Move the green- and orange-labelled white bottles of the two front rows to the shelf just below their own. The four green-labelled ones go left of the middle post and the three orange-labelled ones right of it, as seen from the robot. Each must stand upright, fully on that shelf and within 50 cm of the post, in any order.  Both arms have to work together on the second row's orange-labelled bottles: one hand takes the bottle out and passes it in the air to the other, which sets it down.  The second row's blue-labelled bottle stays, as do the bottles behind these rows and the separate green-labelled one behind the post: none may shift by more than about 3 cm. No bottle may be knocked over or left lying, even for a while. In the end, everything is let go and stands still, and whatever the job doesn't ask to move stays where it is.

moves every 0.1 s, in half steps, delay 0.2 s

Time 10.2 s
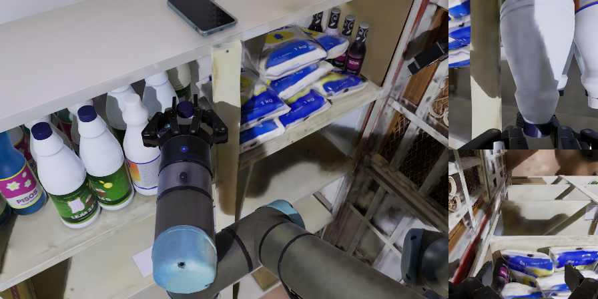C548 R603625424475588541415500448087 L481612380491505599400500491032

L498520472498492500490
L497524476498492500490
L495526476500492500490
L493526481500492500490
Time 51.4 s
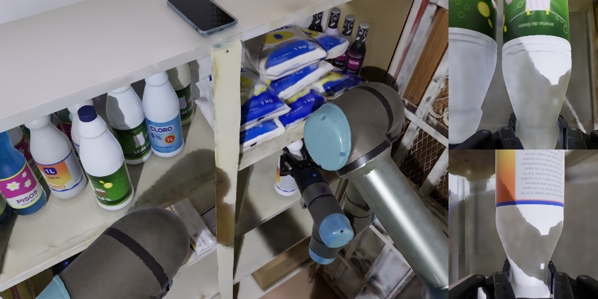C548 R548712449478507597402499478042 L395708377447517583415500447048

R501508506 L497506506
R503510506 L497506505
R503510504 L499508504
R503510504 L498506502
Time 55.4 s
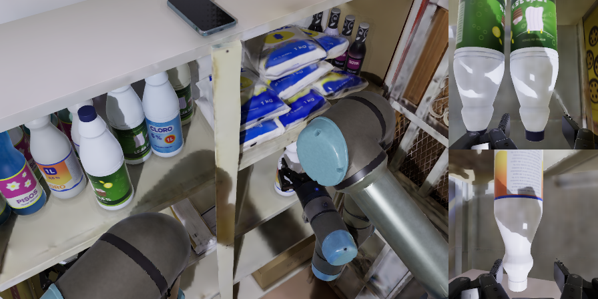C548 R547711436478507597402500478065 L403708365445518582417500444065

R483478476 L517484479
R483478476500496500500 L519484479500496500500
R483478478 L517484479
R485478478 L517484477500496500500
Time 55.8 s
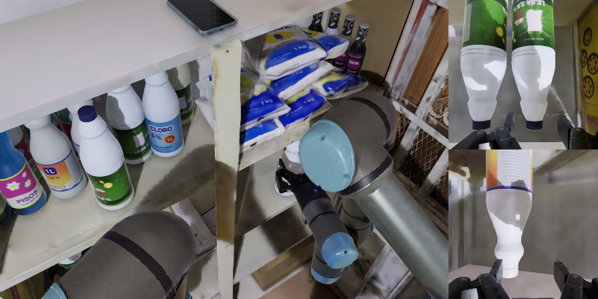C548 R545708432476507597403500476065 L406706362444518581418500443055

R485478478500496500500 L517484479
R485480478500494500500 L517484479500496502500
R483480478500492500500 L517486479
R481478476500492500500 L517484477
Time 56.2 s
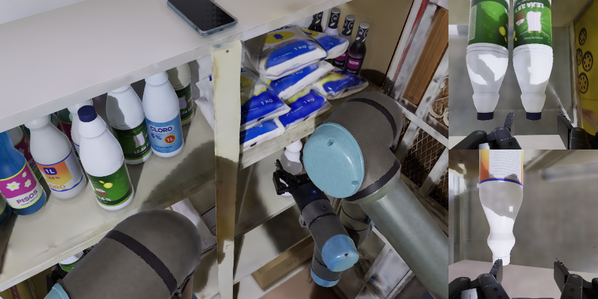C548 R542704428474507596404500474065 L409703358442518580419500441055

R483478476500492500500 L519484479500498500500
R483478478500492500500 L519484479
R481478478500492500500 L517484477500496500500
R481478478500492500500 L517484477
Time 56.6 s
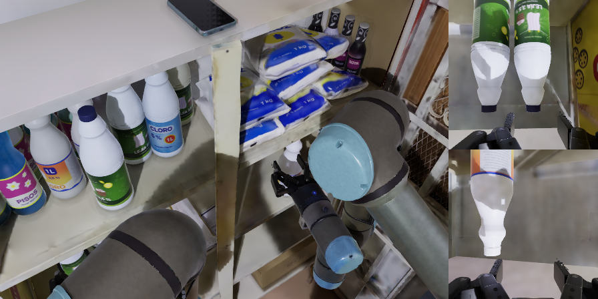C548 R539700424469507595405500469065 L413700354441517579420500440055

R483480476500492500500 L517484479500496500500
R483480478500492500500 L515484480
R481480478500490500500 L516482482
R481480478500488500500 L515480480
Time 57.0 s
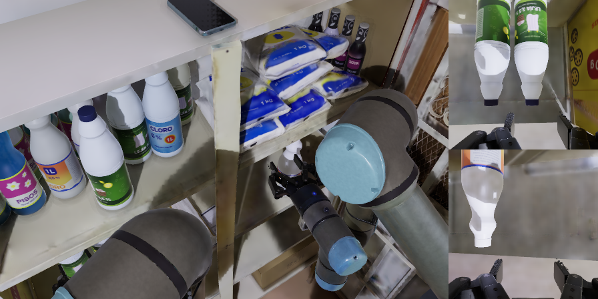C548 R536697420465507593406500465065 L416698350439518578421500438055

R481480476500488500500 L518480481502498502500
R481478476500488500500 L517480479
R481478478500488500500 L516480482
R483480478500488500500 L516478484
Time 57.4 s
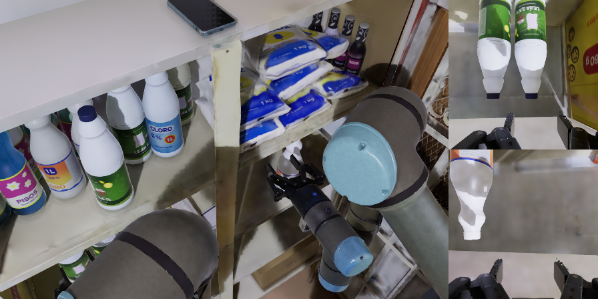C548 R532693417458507591409500458065 L418694347439516577422500438055

R483480478500488500500 L514476486502502502500
R481480478500488500500 L514476486
R481480476502488500500 L512474486
R481480476502488500500 L513472490502504502500
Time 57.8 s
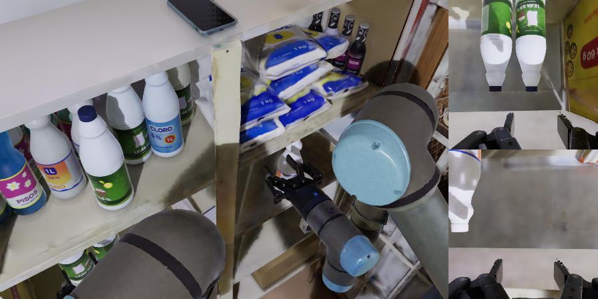C548 R530690413453508588412499452065 L421691344439516578421500438055

R481478476500488500500 L509472493502506502500
R481478478500488500500 L509470495505508503500
R483478478500488500500 L506468497505506503500
R483480478500488500500 L502468502505508503500
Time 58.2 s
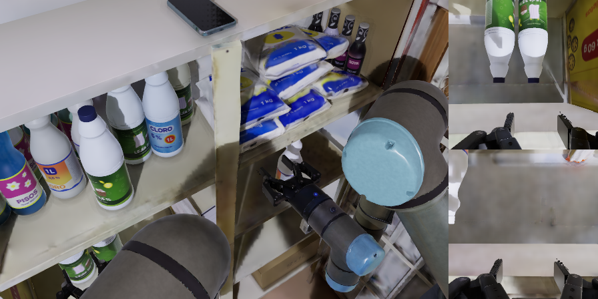C548 R526686409446507584416500445065 L423686342441514580419500441055

R483478478500488500500 L501468504502508502500
R481478480500488500500 L501468504502508502500
R483476480500488500500 L501466504502506502500
R483478480500488500500 L501468504505506503500
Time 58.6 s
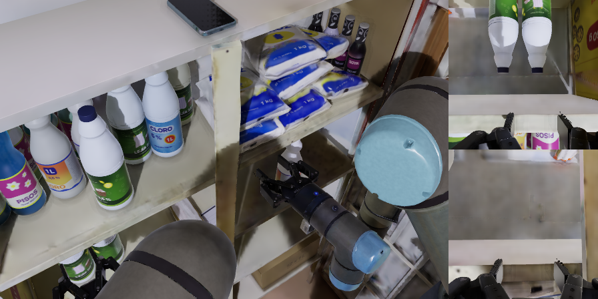C548 R523682405439507579421500439065 L424680343445511583417500445055

R485478480500488500500 L499468506504506501500
R483478480500488500500 L499470508502506502500
R485474482500488500500 L497468508
R483476482500488500500 L499468508502504502500
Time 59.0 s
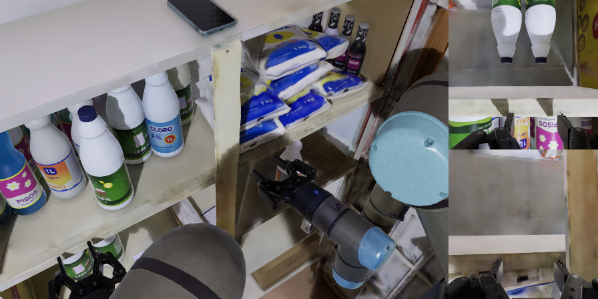C548 R520679402434507575425500434065 L424675344448509585415500447055

R485476482500490500500 L499468508
R483476480500490500500 L499468510502506502500
R485474480500488500500 L499468508
R485476480502488500500 L497470508502506502500
